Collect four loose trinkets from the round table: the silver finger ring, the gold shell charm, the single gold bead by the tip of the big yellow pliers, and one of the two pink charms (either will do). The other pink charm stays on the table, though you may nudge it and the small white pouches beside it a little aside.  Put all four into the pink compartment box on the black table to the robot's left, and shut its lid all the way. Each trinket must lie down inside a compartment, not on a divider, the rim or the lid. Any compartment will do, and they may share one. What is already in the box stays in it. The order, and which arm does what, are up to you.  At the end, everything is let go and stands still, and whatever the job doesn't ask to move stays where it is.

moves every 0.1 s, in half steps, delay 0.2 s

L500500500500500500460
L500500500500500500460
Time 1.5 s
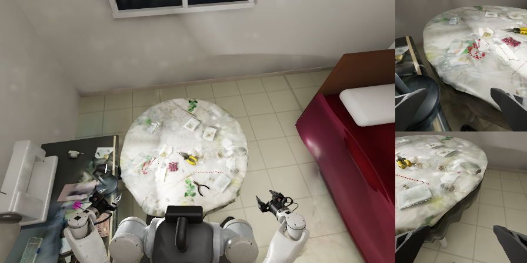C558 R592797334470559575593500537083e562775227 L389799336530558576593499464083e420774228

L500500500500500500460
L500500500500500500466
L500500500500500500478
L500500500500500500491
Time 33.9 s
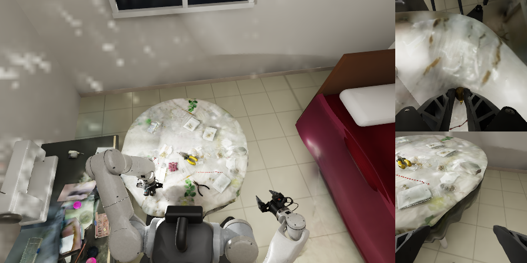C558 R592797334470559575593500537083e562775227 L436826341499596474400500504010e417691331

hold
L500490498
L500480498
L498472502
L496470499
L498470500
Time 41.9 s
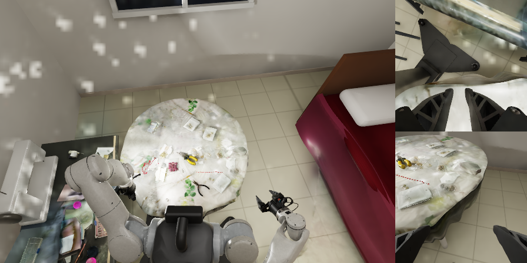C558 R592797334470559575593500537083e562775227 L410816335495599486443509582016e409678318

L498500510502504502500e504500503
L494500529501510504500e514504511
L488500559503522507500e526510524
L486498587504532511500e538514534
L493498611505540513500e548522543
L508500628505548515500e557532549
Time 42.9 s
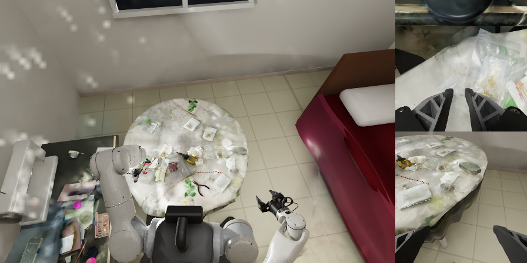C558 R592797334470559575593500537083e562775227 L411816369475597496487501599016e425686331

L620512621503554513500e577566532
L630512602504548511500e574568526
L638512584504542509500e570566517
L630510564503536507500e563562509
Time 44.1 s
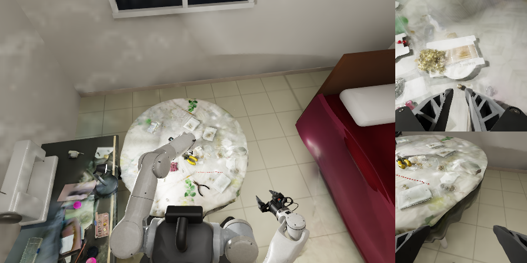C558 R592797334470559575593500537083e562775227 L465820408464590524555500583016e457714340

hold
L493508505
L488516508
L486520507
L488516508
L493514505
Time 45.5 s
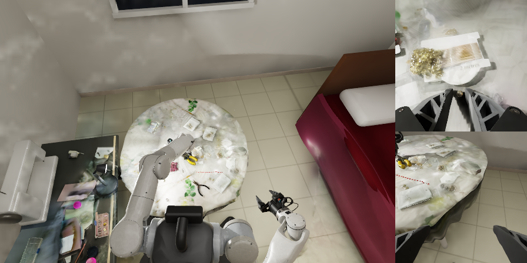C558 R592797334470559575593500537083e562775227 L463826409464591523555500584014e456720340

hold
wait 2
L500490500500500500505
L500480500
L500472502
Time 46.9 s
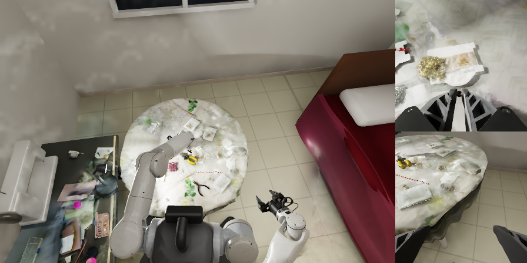C558 R592797334470559575593500537083e562775227 L463819409464590523555500583006e454714341

L481500492501492496500e488484500
L462498486504484493500e478470499
L437496477504476491500e466456497
L417494465504468491500e458446495
L398490450504462491500e451438490
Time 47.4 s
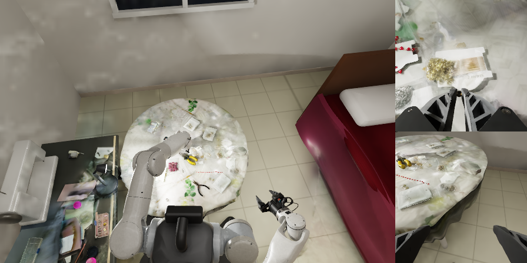C558 R592797334470559575593500537083e562775227 L458819407467592522548497588006e451709340

L385486435506454491500e446432483
L374484417507446493500e444430476
L374482398507442495500e443432470
L378480381504440499500e442434464
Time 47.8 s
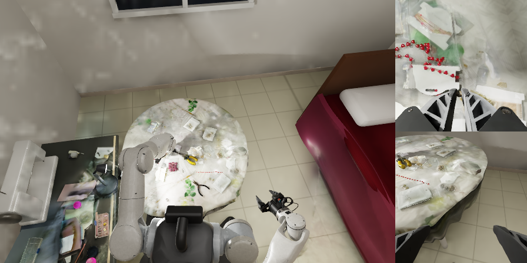C558 R592797334470559575593500537083e562775227 L437816397468593516518489598006e441697338

L390480371502440500500e445440460
L409482367500444502500e449448459
L427484370497452504500e455456460
L449488383497460504500e464466466
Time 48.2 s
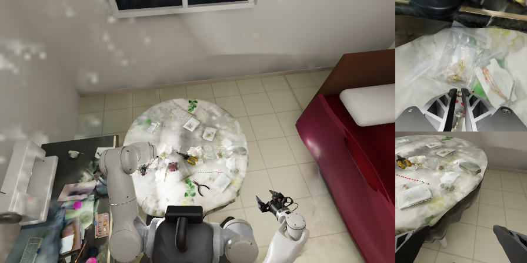C558 R592797334470559575593500537083e562775227 L413812373465593505474485595006e430684331

L466492407498470502500e473476472
L483494443498482502500e483486482
L492496478498494502500e493494493
hold
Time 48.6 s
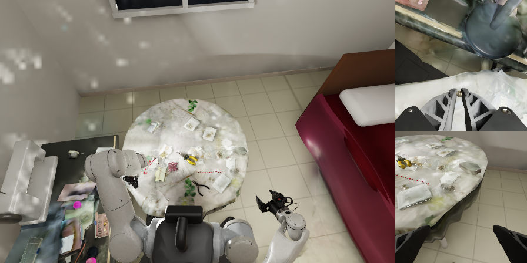C558 R592797334470559575593500537083e562775227 L404810353463593494450486586006e423678325

hold
hold
hold
L475514470498494502500e484506501
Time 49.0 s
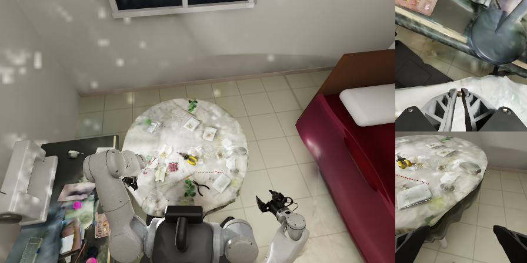C558 R592797334470559575593500537083e562775227 L403809351463592493449486585006e421678324

L421542390486484507500e453526500
L375566282472472515500e420548500
L378564211462468517500e406560493
L421540212461472512500e415560487
L464516299472482506500e445542489
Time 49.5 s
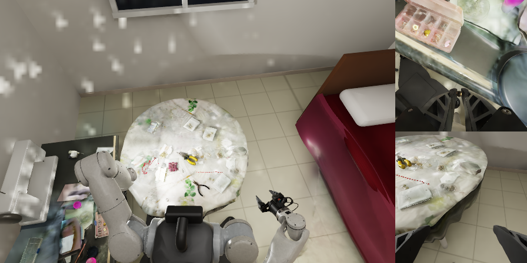C558 R592797334470559575593500537083e562775227 L385818322458588477439491579006e411683323

L492502412487494503500e478518496
L497500483
hold
hold
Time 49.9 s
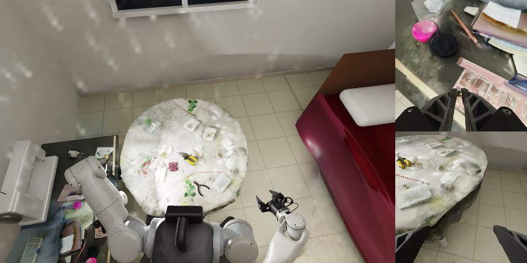C558 R592797334470559575593500537083e562775227 L377822289457581459431500572006e401690322

hold
L500506498
L500512498
L500514498
L500514500
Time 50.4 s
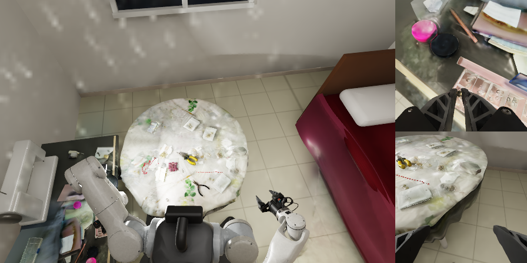C558 R592797334470559575593500537083e562775227 L377823289457580459431500573006e401691322

L500508500
L498504502
L498504502
hold
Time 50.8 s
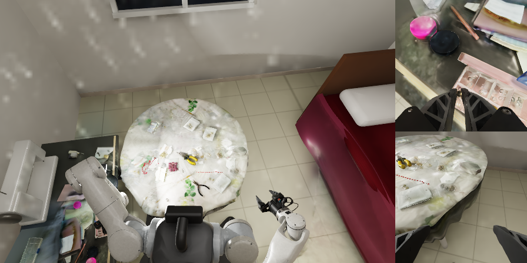C558 R592797334470559575593500537083e562775227 L377825289457580459431500573006e400693322

hold
L502500500500500498514
L502500500500500498507
hold
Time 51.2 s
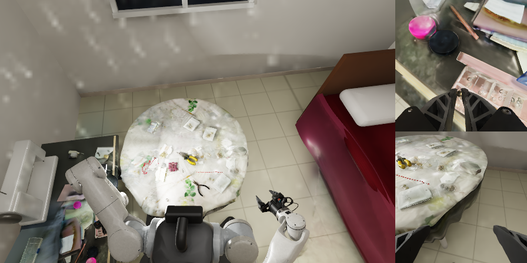C558 R592797334470559575593500537083e562775227 L377825289457581459431500573008e400694322

hold
hold
hold
hold
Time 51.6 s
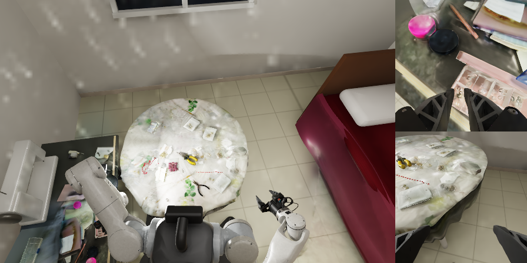C558 R592797334470559575593500537083e562775227 L377825289457581459431500573013e400693322

L500492500
L500486500
L502478502500500502513
L504472503500500502513
L504476501500500500508
L500488500
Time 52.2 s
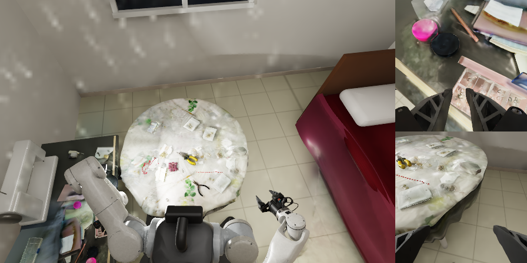C558 R592797334470559575593500537083e562775227 L378822289458581459431500572021e401691321

L500496502
hold
hold
L501498516502502502500e509496504
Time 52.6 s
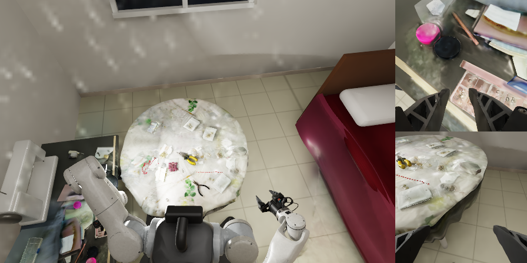C558 R592797334470559575593500537083e562775227 L378820289458581459431501572026e402688321

L509494557505508503500e529490516
L524490611511516504500e559482529
L552486654516522503500e588478537
L591486674516528501500e612480540
L636488671515532497500e630486535
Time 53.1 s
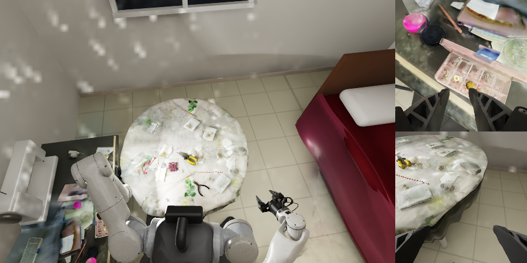C558 R592797334470559575593500537083e562775227 L382818304453582466436495577026e411686324

L682496648512534492500e642492525
L713504605507536487500e644502513
L726514555499536485500e638510502
L717518508493532484500e626516491
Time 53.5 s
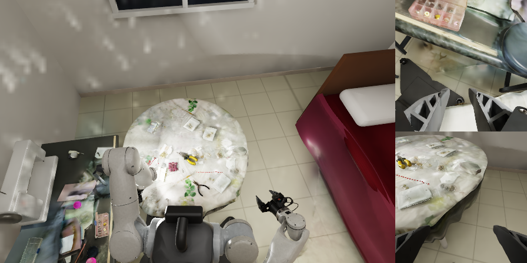C558 R592797334470559575593500537083e562775227 L407816333450585483452489587026e434683330

L691520476491526486500e607518485
L643516462490520490500e579516484
L586512469493512494500e547512489
L533504488e517506495
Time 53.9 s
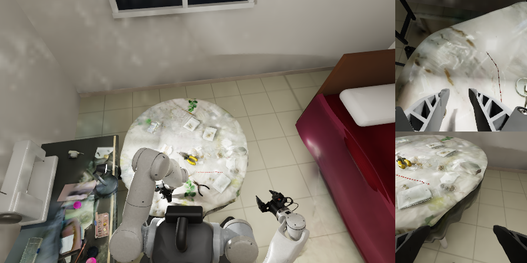C558 R592797334470559575593500537083e562775227 L454819336457590490473498596026e461685329

L506502499
hold
hold
hold
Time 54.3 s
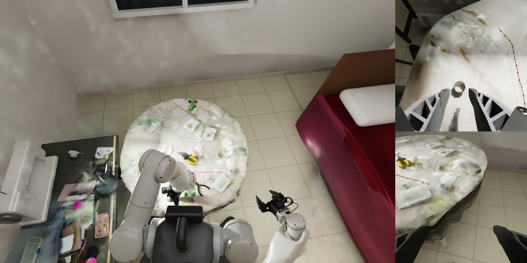C558 R592797334470559575593500537083e562775227 L461820334458590490476500597026e466686328

L494508499
L489516496
L485520493e467520524
L489514494e460518524
L497512493
L500514498
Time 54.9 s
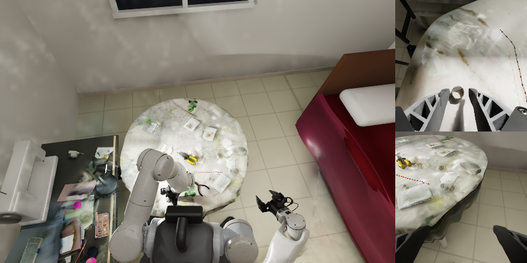C558 R592797334470559575593500537083e562775227 L459823334458590491477499597026e463689330

L502512500
L500508502e486510509
L500504500e486508507
hold
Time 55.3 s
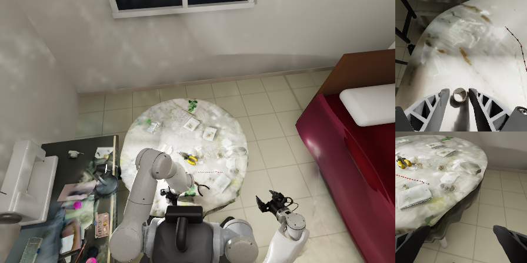C558 R592797334470559575593500537083e562775227 L459825333458590490476500597026e461691332

L502500500500500498484
L502500500500500498484
L502500500500500500491
L502500500500500500493
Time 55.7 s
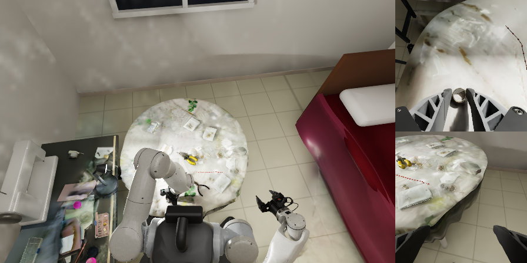C558 R592797334470559575593500537083e562775227 L459826333459590490476500597018e459692333

L500500500500500500493
L500500498500500500493
L500490498
L500480500
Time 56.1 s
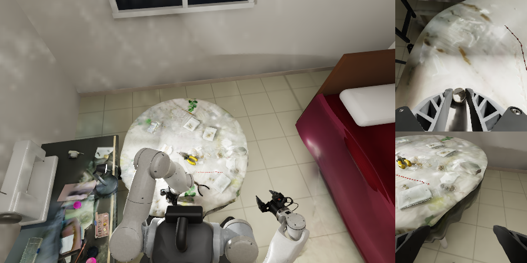C558 R592797334470559575593500537083e562775227 L459826333459590490476500597017e459692333

L500474500
L500472500
L500470500
L498478500
